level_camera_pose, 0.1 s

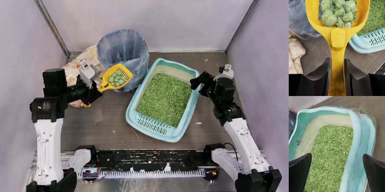R 272 728 477, -10 36 93, 89 44 -8, 87. L -194 634 376, 61 51 61, 69 4 -72, 21. Camera 978, 0 87 49, 100 0 0
R568682369490536593589544492087 L451658344561551561569504428021

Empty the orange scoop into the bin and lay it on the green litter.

L450646366555547569577504436000
